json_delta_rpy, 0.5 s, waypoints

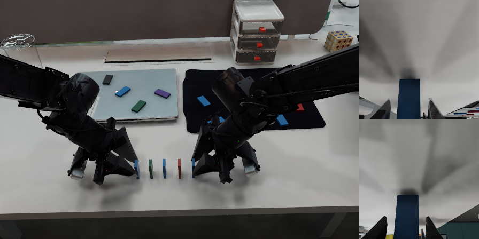R 283 -10 34, 2 58 -81, -100 4 1, 36. L 290 128 35, -4 -58 -81, 100 -4 -2, 36. Camera -100 35 520, 74 -2 -68, -5 -100 -3

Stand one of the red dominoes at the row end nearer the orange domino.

{"right": {"position": {"x": 0.2, "y": -12.5, "z": 15.5}, "rotation": {"roll": -2.0, "pitch": -1.3, "yaw": 1.4}, "grip": 0.43}, "left": {"position": {"x": 2.6, "y": 6.8, "z": 15.0}, "rotation": {"roll": 2.0, "pitch": -1.3, "yaw": -1.1}, "grip": 0.43}}
